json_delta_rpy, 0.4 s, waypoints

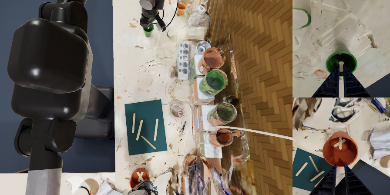R 286 -435 168, 0 0 -100, -79 -62 0, 20. L 297 450 93, 0 0 -100, -69 -72 0, 10. Camera 309 -190 1102, -1 19 -98, 100 4 0

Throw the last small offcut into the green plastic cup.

{"right": {"position": {"x": -0.1, "y": -0.1, "z": -0.1}}, "left": {"position": {"x": -0.6, "y": -0.2, "z": -14.9}, "rotation": {"roll": 0.0, "pitch": 0.0, "yaw": 0.2}, "grip": 0.25}}
